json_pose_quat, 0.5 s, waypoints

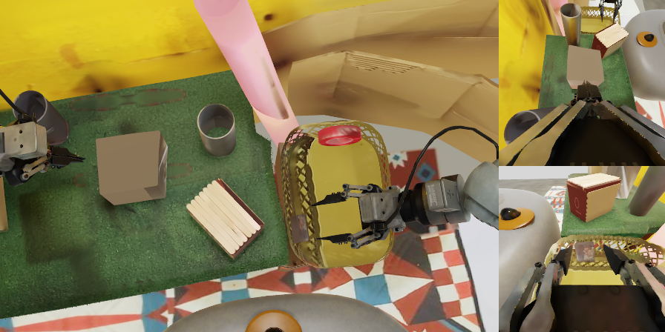R 293 -96 19, 0 86 -50, 100 1 1, 56. L 409 276 150, 1 -64 -77, -100 -2 0, 1. Camera 165 37 1111, 21 -2 -98, -10 -100 0
{"right": {"position": [0.293, -0.096, 0.019], "rotation": [0.350, -0.610, -0.617, -0.354], "gripper": 0.056}, "left": {"position": [0.409, 0.276, 0.150], "rotation": [0.239, 0.671, -0.658, 0.242], "gripper": 0.001}}

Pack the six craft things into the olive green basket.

{"right": {"position": [0.350, -0.001, 0.102], "rotation": [0.228, -0.484, -0.785, -0.312], "gripper": 0.018}, "left": {"position": [0.409, 0.275, 0.150], "rotation": [0.225, 0.677, -0.663, 0.227], "gripper": 0.021}}
